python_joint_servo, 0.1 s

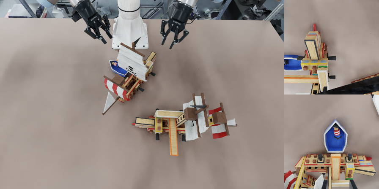R joints 6 -86 129 -55 72 208, 262 -116 217, 39 51 -77, -80 60 0, 43. L joints -13 -94 -133 -112 -74 136, 314 184 226, 44 -33 -84, 59 80 -1, 43. Camera 803 7 704, -42 7 -91, 6 100 5
right.servo_j([0.102, -1.497, 2.250, -0.954, 1.262, 3.633])
right.gripper.move(0.043)
left.servo_j([-0.224, -1.638, -2.329, -1.953, -1.296, 2.382])
left.gripper.move(0.043)

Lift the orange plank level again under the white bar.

finish()
